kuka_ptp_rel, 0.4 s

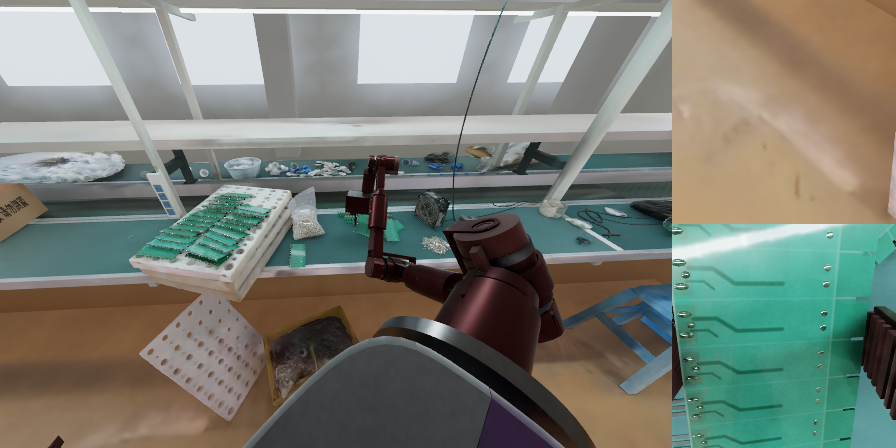R joints 141 -69 -51 -80 -21 122 2, 481 -698 80, 10 -8 -99, -83 -55 -4, 59. L joints 75 90 -78 -83 9 47 -16, 627 393 -115, 78 -1 -63, 0 -100 2, 92. Base. Head -46 34. Camera 33 -43 646, 55 -59 -58, -73 -68 0

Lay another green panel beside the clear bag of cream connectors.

R: PTP_REL {A1 0.29, A2 -8.79, A3 -7.74, A4 -2.57, A5 -4.50, A6 1.61, A7 -1.74}
R: GRIP(47.4)
